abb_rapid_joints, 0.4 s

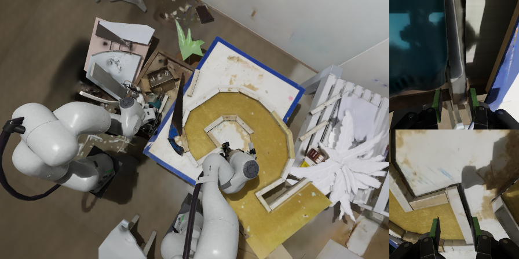R joints 16 -4 -10 -152 24 150 26, 435 -244 192, 6 21 -98, -63 -75 -20, 46. L joints 12 18 -26 -157 -31 160 12, 308 189 47, -22 -26 -94, 12 -96 23, 42. Camera 377 -93 1359, 7 4 -100, 53 -85 0
T_ROB_R: MoveAbsJ [15.7,-3.9,-10.4,-151.6,23.6,150.0,25.7], vmax, fine, tool0;
T_ROB_R: g_MoveTo 46.4;
T_ROB_L: MoveAbsJ [12.2,17.9,-25.8,-156.6,-30.7,160.4,12.4], vmax, fine, tool0;
T_ROB_L: g_MoveTo 41.5;

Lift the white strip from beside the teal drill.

T_ROB_R: MoveAbsJ [19.2,3.1,-7.0,-143.2,19.2,149.7,27.8], vmax, fine, tool0;
T_ROB_R: g_MoveTo 46.1;
T_ROB_L: MoveAbsJ [12.5,21.0,-25.4,-155.1,-30.3,161.7,13.5], vmax, fine, tool0;
T_ROB_L: g_MoveTo 42.1;
